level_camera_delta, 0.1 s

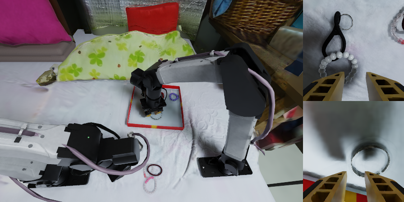R 21 504 326, 0 100 1, 95 0 32, 25. L -92 506 103, 17 98 9, 66 -4 -75, 30. Camera 542, 3 78 62, 100 -4 0

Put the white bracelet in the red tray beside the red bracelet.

R508468493502501500501 L505521502499501507501
